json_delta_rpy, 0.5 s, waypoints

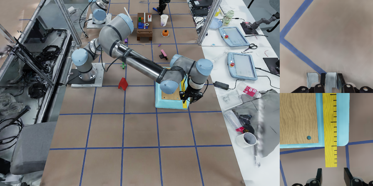R 732 -715 168, -1 -12 -99, 100 -8 0, 39. L 679 481 13, -1 0 -100, -76 -65 1, 24. Camera 434 -1117 997, 0 49 -87, 100 -1 -1

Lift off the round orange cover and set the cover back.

{"right": {"position": {"x": 0.0, "y": 0.0, "z": 0.1}, "grip": 0.44}, "left": {"position": {"x": -14.2, "y": 31.7, "z": 38.4}, "rotation": {"roll": -0.1, "pitch": -0.3, "yaw": 1.0}, "grip": 0.46}}
